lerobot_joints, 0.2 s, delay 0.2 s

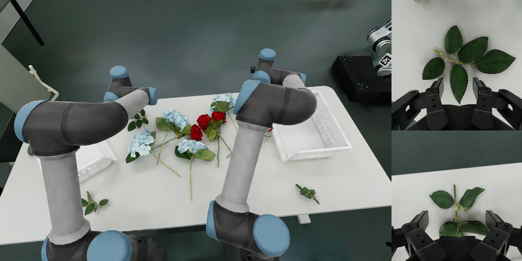R joints -203 -41 69 -118 -90 -18, 757 -429 27, 0 0 -100, -10 -100 0, 85. L joints -189 -51 86 -125 -90 121, 699 270 37, 0 1 -100, -76 64 1, 45. Camera -99 -19 976, 57 -4 -82, -9 -100 -2
{"right_j1.pos": -203.1, "right_j2.pos": -41.1, "right_j3.pos": 69.2, "right_j4.pos": -118.2, "right_j5.pos": -89.9, "right_j6.pos": -17.5, "right_grip.pos": 100, "left_j1.pos": -189.3, "left_j2.pos": -50.9, "left_j3.pos": 86.4, "left_j4.pos": -125.1, "left_j5.pos": -89.7, "left_j6.pos": 120.6, "left_grip.pos": 53}

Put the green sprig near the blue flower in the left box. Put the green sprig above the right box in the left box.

{"right_j1.pos": -203.1, "right_j2.pos": -41.1, "right_j3.pos": 69.2, "right_j4.pos": -118.2, "right_j5.pos": -89.9, "right_j6.pos": -17.5, "right_grip.pos": 42, "left_j1.pos": -189.3, "left_j2.pos": -51.2, "left_j3.pos": 86.8, "left_j4.pos": -125.7, "left_j5.pos": -89.5, "left_j6.pos": 120.6, "left_grip.pos": 0}
